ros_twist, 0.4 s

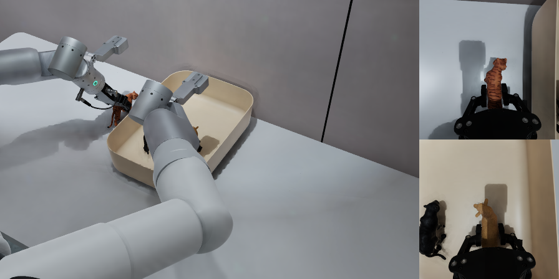R 602 -68 46, 50 1 -86, 2 -100 0, 28. L 643 164 37, 51 -5 -86, 8 -99 11, 25. Camera -129 -573 931, 61 37 -70, 52 -86 0

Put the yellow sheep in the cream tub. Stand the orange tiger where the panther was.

right_twist: {linear: {x: 0.000, y: 0.000, z: 0.000}, angular: {x: 0.00, y: 0.00, z: -0.02}}
right_gripper: {position: 0.054}
left_twist: {linear: {x: -0.001, y: 0.002, z: -0.002}, angular: {x: 0.00, y: 0.00, z: 0.02}}
left_gripper: {position: 0.048}
